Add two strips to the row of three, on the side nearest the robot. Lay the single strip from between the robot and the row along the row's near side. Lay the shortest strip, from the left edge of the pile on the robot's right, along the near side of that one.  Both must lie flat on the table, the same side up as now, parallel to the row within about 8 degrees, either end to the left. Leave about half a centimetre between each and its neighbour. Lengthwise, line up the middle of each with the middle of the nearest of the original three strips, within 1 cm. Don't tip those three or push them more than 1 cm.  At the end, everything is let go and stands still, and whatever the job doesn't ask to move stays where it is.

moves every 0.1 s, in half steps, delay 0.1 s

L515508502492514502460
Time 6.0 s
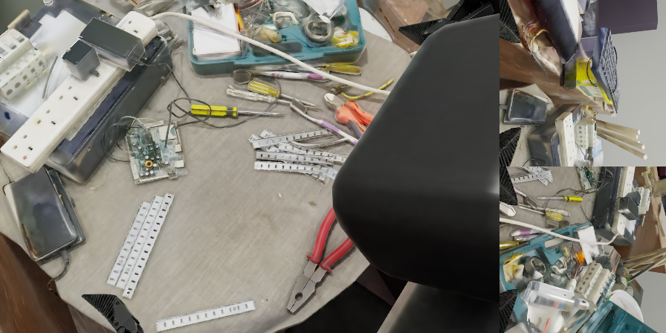C564 R558662395421557521524497597095e629643302 L438664275431525568570500572095e548640174

L532514506483528504460
L537518502480532506460e444464431
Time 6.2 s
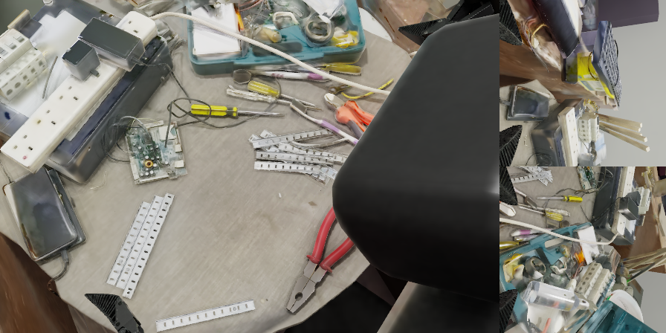C564 R558662395421557521524497597095e629643302 L440665276435527571575503566084e546638172

L537518502480532506460e442462435
L537520502480534506470
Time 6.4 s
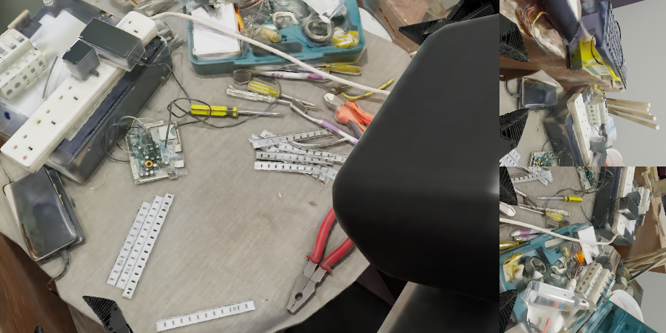C564 R558662395421557521524497597095e629643302 L444666277443531576582509557055e540635165

L536518504480534506480
L534518503480532506490
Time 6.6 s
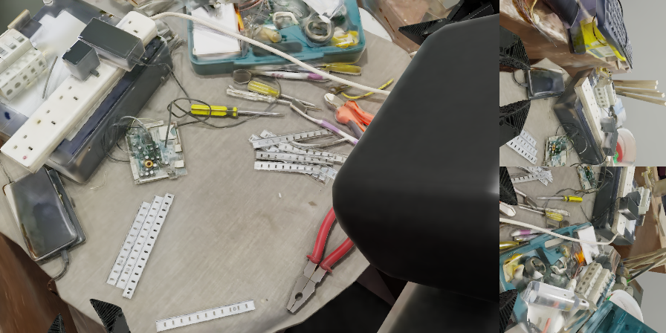C564 R558662395421557521524497597095e629643302 L449669277455537581589515542033e534631160

L534518503481532507500
L533518504481534507500
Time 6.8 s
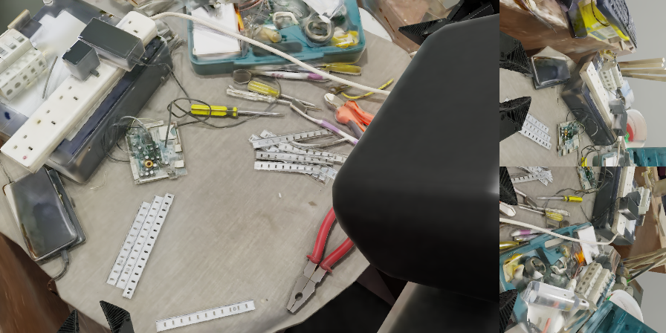C564 R558662395421557521524497597095e629643302 L453671278464541584593520530030e528629157

L531520503480534506500
L528518501480532506500
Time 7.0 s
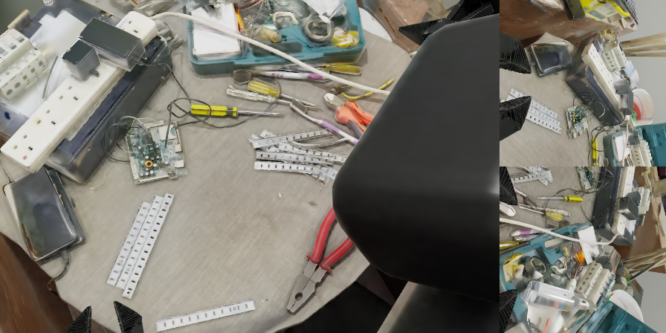C564 R558662395421557521524497597095e629643302 L457673278474547584596523517030e522626154

L527514503481532507500
L528514504481532507500
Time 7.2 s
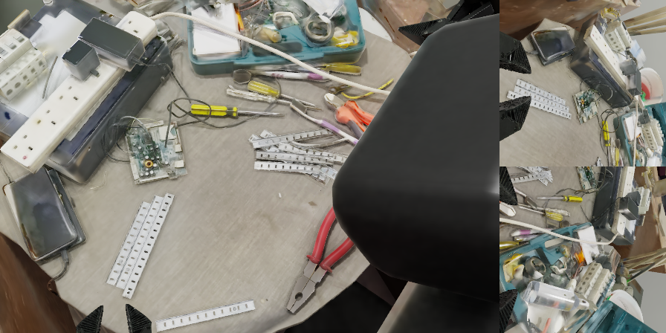C564 R558662395421557521524497597095e629643302 L460675278483552583597525504030e516624153

L527516506481534507500
L527516506481534507500
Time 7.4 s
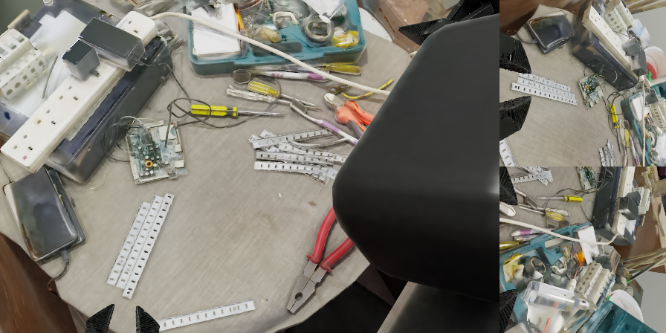C564 R558662395421557521524497597095e629643302 L463677279492558581596527490030e509622152

L526516504480532509500
L526516504481534507500
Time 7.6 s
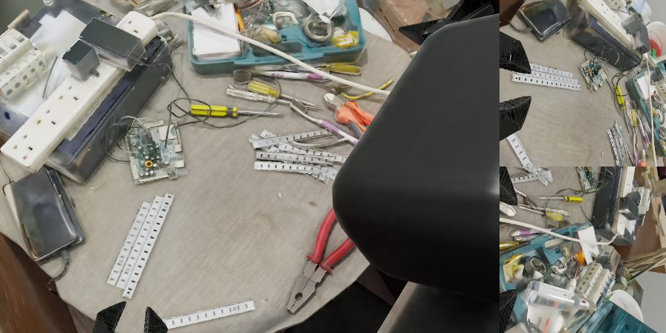C564 R558662395421557521524497597095e629643302 L465678279498562578594528481030e503620152

L527514506481534507500
L523516505481532507500
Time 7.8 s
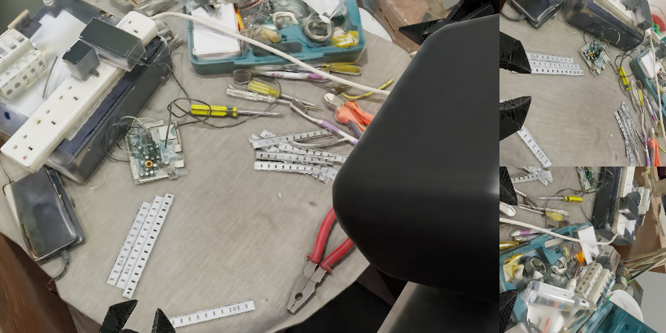C564 R558662395421557521524497597095e629643302 L469681279508569572589528464030e492617153

L526516504481534507500
L521516504481534507500
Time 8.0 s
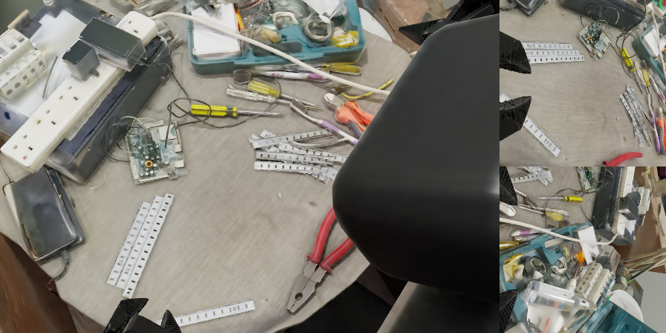C564 R558662395421557521524497597095e629643302 L473682279515574566583526452030e484615156

L518514505481534507500
L517512506483534508500
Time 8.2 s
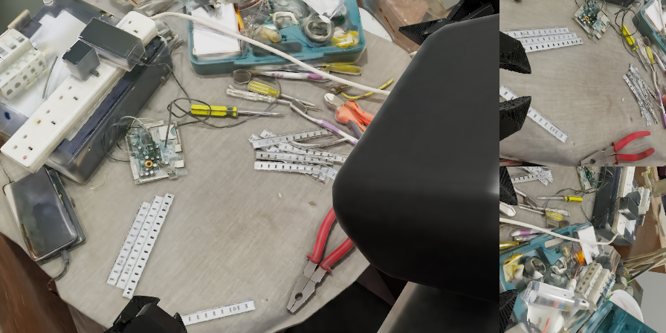C564 R558662395421557521524497597095e629643302 L476685279522579558576523440030e477614160

L516512508483532508500
L517512511484532506500
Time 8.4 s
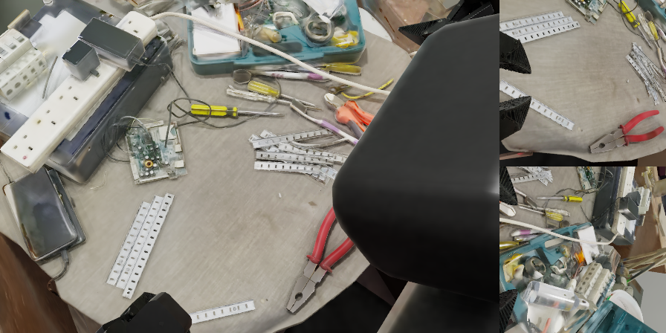C564 R558662395421557521524497597095e629643302 L478687278526583549567520429030e474617164

L520510513484532506500
L519512512484532506500
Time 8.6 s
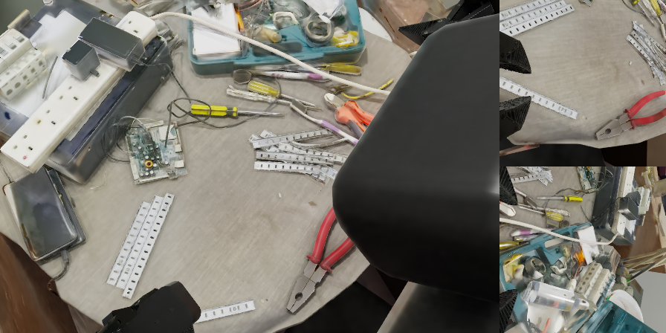C564 R558662395421557521524497597095e629643302 L479688279529586542560518422030e472621168

L519512512485532505500
L508506510491518504500
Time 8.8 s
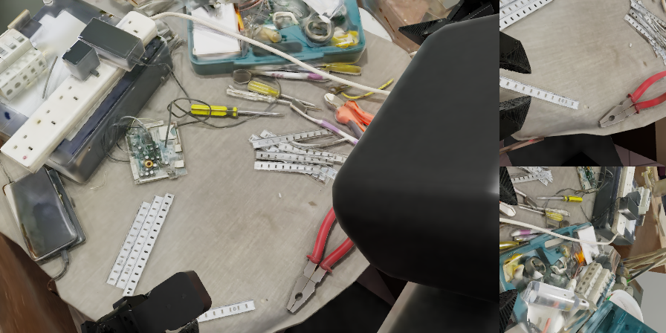C564 R558662395421557521524497597095e629643302 L482689279532589533550513415030e470625173

L506504509492516505500
L510508504490520505500
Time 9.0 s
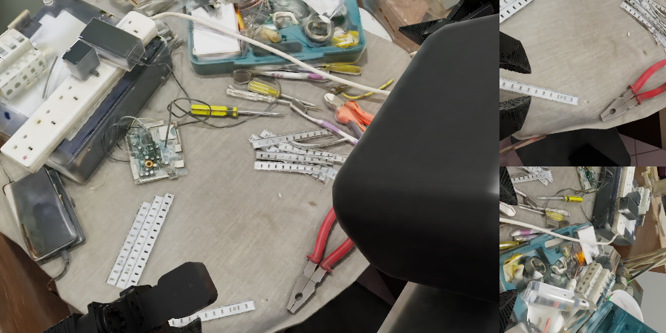C564 R558662395421557521524497597095e629643302 L483690279533591526543510410030e468628178

L512508508489520502500
L506504506494512501500
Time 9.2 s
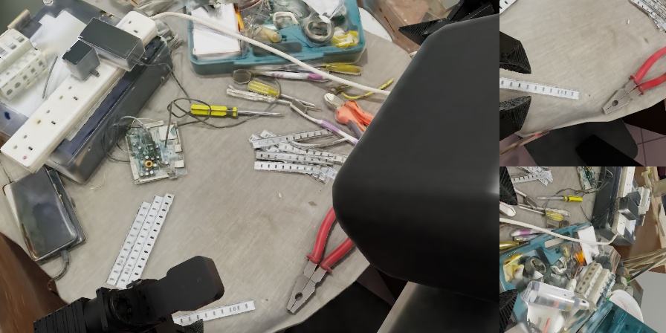C564 R558662395421557521524497597095e629643302 L484691279534592519536506407030e467630181

L504506505496512502500
L506508502491516504500
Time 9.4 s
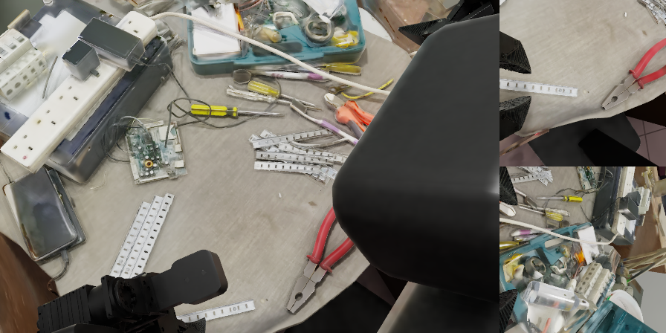C564 R558662395421557521524497597095e629643302 L485692280534593516532505405030e466631184

L511508505489518502500
L507506507493516503500
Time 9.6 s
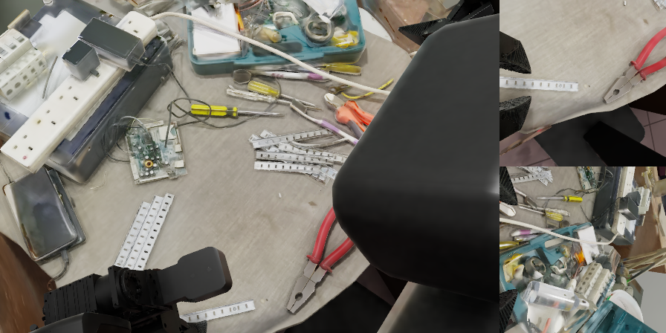C564 R558662395421557521524497597095e629643302 L486693280534594510526501403030e466632187

L501504506498508503500e483492515
Le487488506
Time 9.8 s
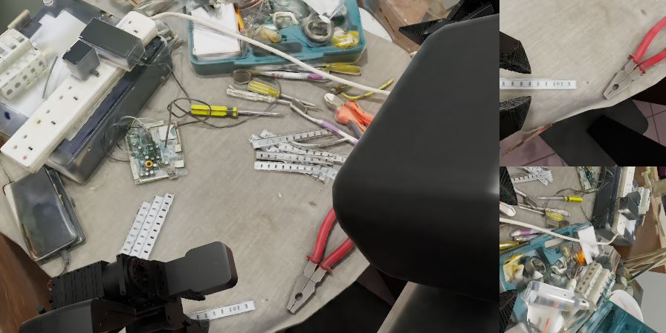C564 R558662395421557521524497597095e629643302 L487694280534594508523500403030e464632189

hold
hold
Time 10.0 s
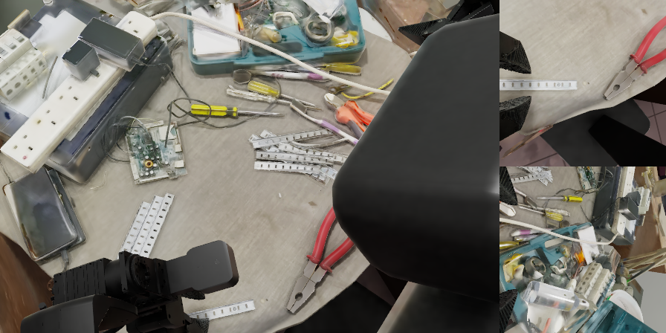C564 R558662395421557521524497597095e629643302 L486694280533594508523500403030e464632190

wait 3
L501518498
L501532498
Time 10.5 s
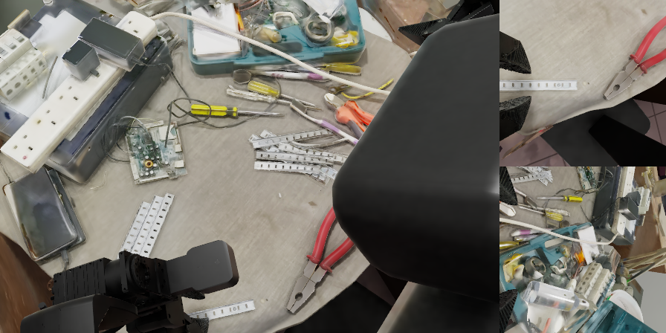C564 R558662395421557521524497597095e629643302 L486694281533594508522501403030e464632190

L500538496
L500532496
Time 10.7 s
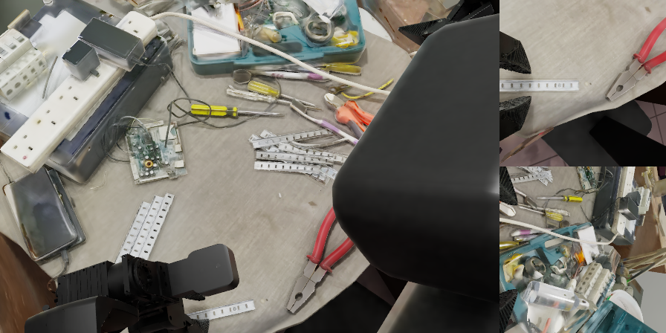C564 R558662395421557521524497597095e629643302 L486698280533594508523501403030e464632190

L501526498
L503520499
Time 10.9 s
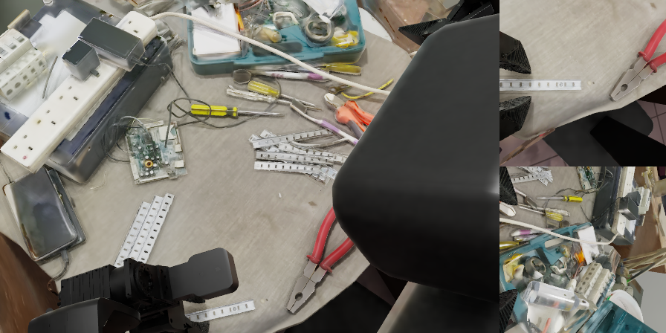C564 R558662395421557521524497597095e629643302 L486700280533594508523500403030e465633189

L503512499e493494503
L503512499e493494503
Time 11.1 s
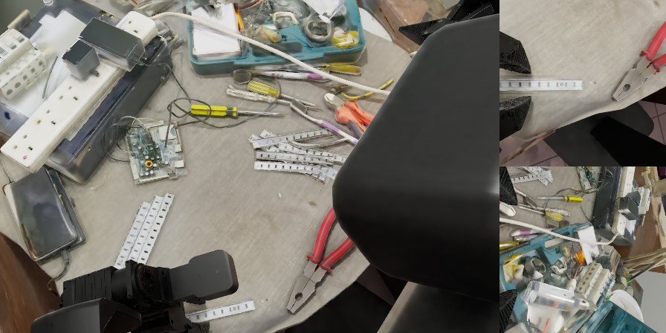C564 R558662395421557521524497597095e629643302 L487702280533594508522500403030e464633190

L496514500
L498516499
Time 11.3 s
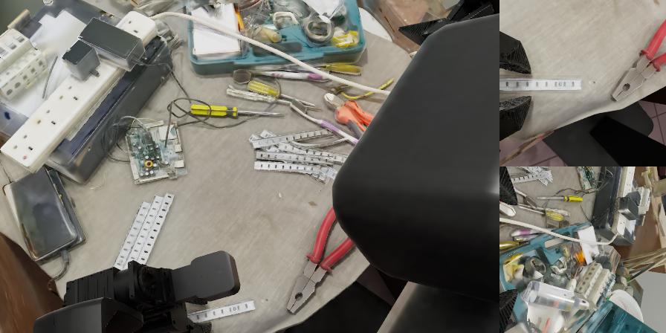C564 R558662395421557521524497597095e629643302 L486703280533594508522500403030e464632190

L500510500
L502506501
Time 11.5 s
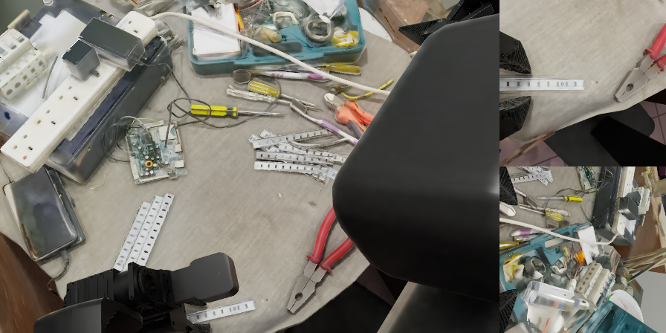C564 R558662395421557521524497597095e629643302 L486704280533594508523500403030e464632190

L502508501
L502508501
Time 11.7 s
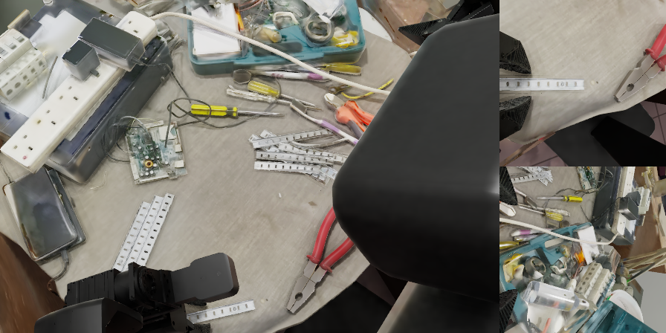C564 R558662395421557521524497597095e629643302 L486704280533594508523500403030e464632190

L502504501
hold
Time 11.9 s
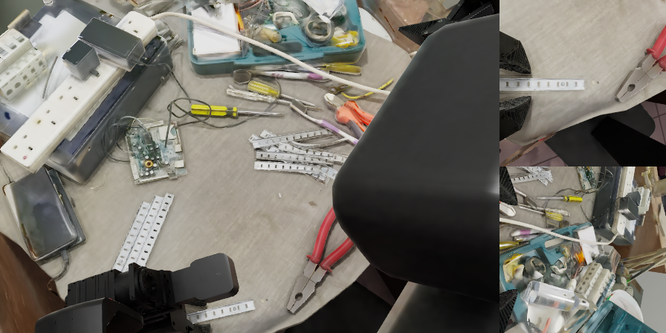C564 R558662395421557521524497597095e629643302 L486705280533594508523500403030e464632190

hold
hold
L500502500500500500470
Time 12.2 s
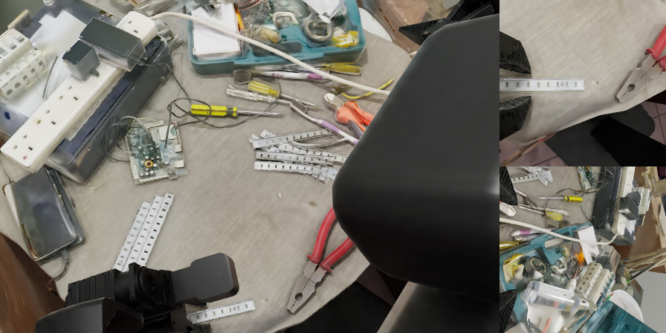C564 R558662395421557521524497597095e629643302 L486705280533594508523500403030e464633190

L501502498500500500470
L501502498500500500480
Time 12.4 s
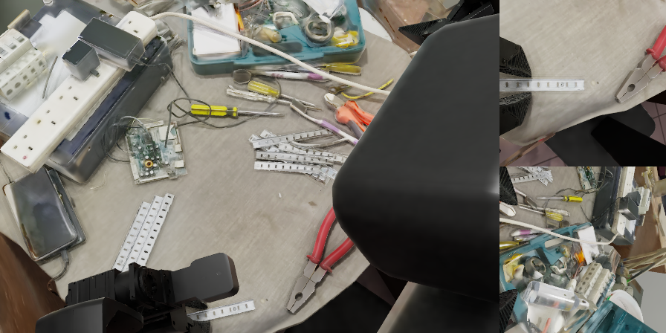C564 R558662395421557521524497597095e629643302 L486705280533594508523500403018e464633190

L500502500498500499485
L500500500498500499485
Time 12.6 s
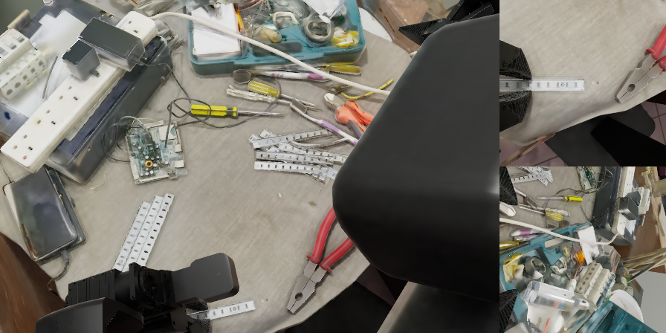C564 R558662395421557521524497597095e629643302 L486705280533594508522500403015e464633190

L500500500500500500485
hold
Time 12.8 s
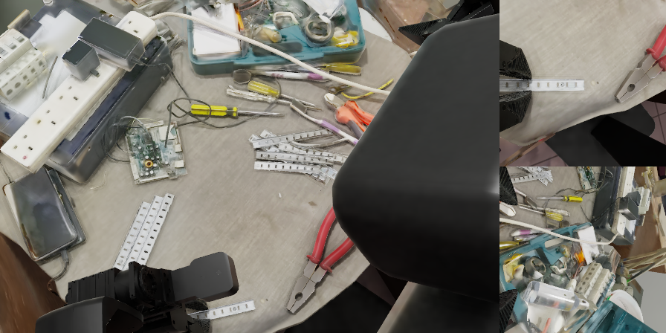C564 R558662395421557521524497597095e629643302 L486705280533594508522500403016e464633190

hold
hold
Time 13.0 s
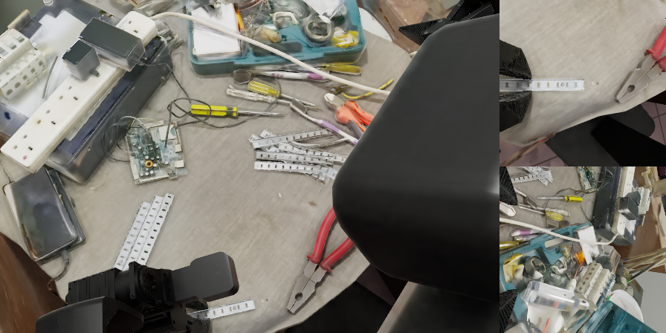C564 R558662395421557521524497597095e629643302 L486705280533594508522500403016e464633190

hold
L501486498
L501472498
L491468513503484499490
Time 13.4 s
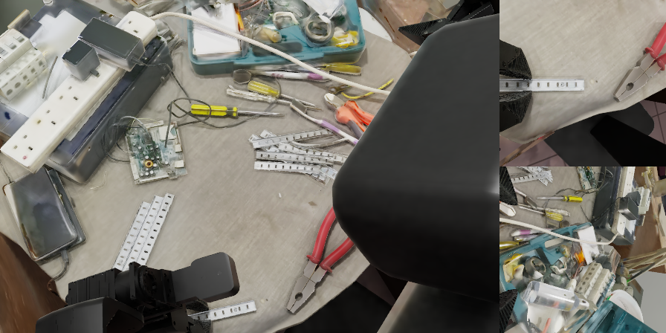C564 R558662395421557521524497597095e629643302 L487703279534594507522499403016e464632190

L481468526502470501490
L481474530500466500490
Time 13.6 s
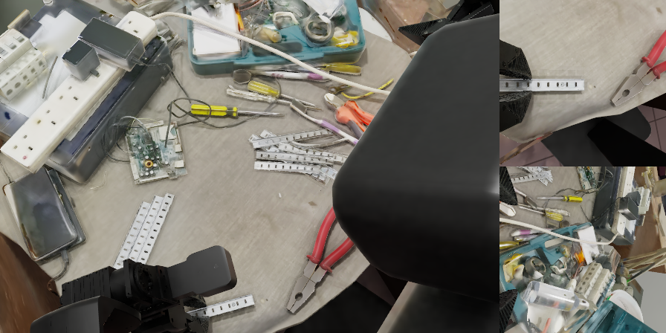C564 R558662395421557521524497597095e629643302 L484700281532594511533499406016e464633190

L482476536502468501490
L478480538502468501490
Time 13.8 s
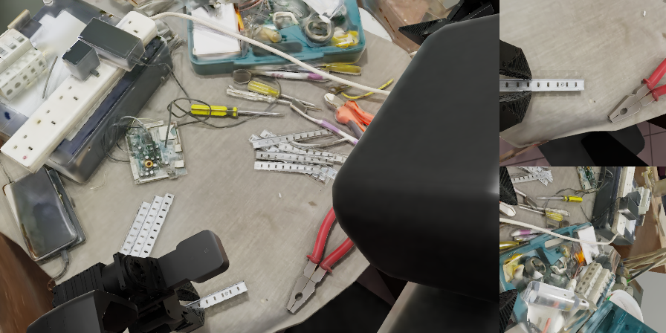C564 R558662395421557521524497597095e629643302 L482698285530594514545499411016e465634192

L477482540503468499490
L475486543503466499490
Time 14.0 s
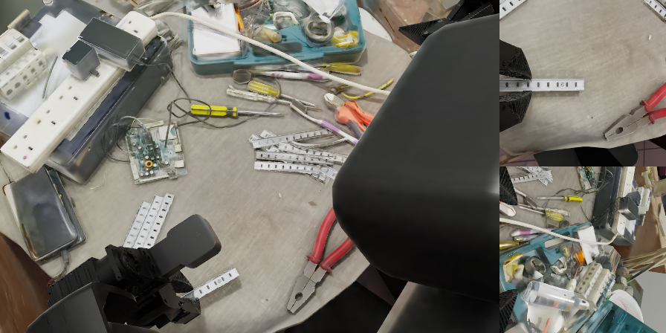C564 R558662395421557521524497597095e629643302 L480697288529594518555499417016e465636194

L472488544502466501490
L472492544502466501490
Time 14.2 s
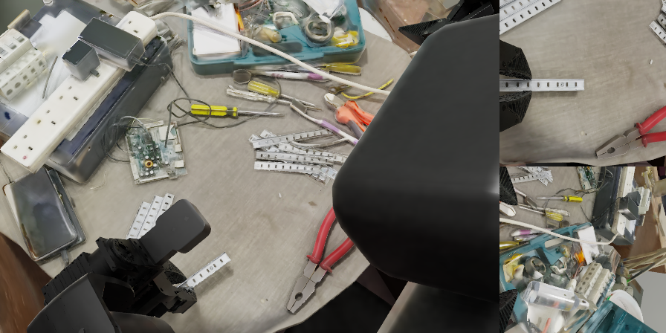C564 R558662395421557521524497597095e629643302 L478696292526594521566499424016e466638197

L472496544502466501490
L473500542502466501490
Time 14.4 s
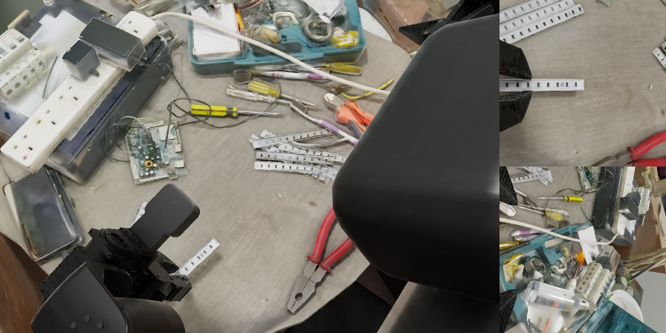C564 R558662395421557521524497597095e629643302 L475696295524594524572499431016e466639200

L476502542502468501490
L484500528502482501490
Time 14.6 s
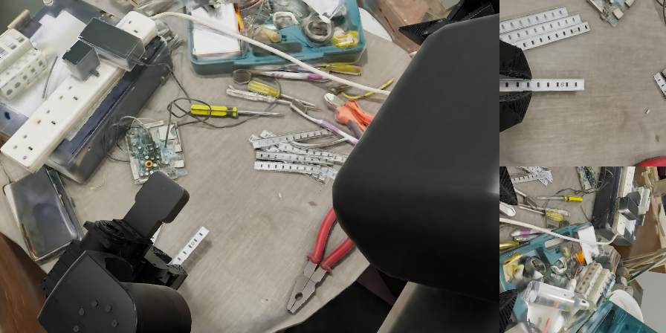C564 R558662395421557521524497597095e629643302 L472697299520594527582499443016e467641205

L488502523502484501490
L482504521502478501490
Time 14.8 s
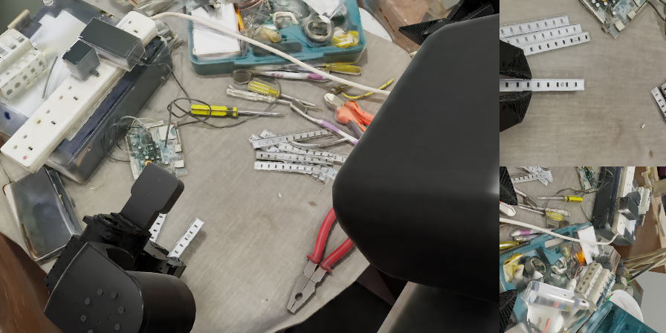C564 R558662395421557521524497597095e629643302 L471697301518594528585500448016e468643208

L488504523502480501490
L489502517502488501490
